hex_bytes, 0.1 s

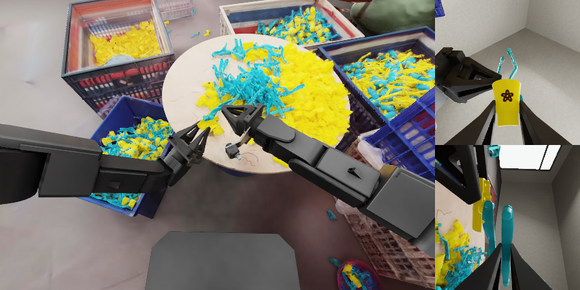R 23 403 337, -77 6 63, -8 -100 1, 10. L -39 441 307, 64 -46 62, -70 0 72, 28. Base. Camera 596, 0 87 49, 100 0 0

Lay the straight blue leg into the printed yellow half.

8047F97FF800800800FFF800800800800800800FFF800800800
